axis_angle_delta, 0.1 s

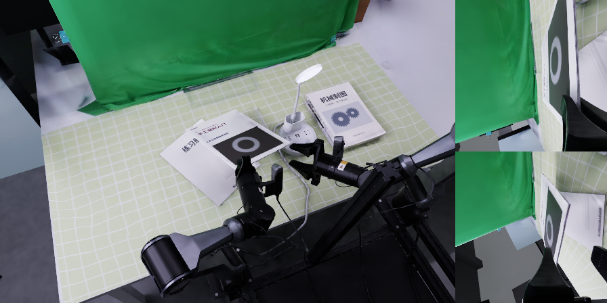R 198 20 190, 76 57 -32, -43 7 -90, 52. L 223 172 187, 90 -15 -40, -40 9 -91, 3. Camera -208 366 1040, 49 -17 -86, -33 -94 0

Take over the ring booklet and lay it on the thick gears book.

right position: 2.3 2.4 -1.1; rotation: 0.43 -0.85 0.29 1.5; gripper: 5.1
left position: -0.1 0.5 -0.5; rotation: 0.50 0.56 0.67 1.5; gripper: 0.0
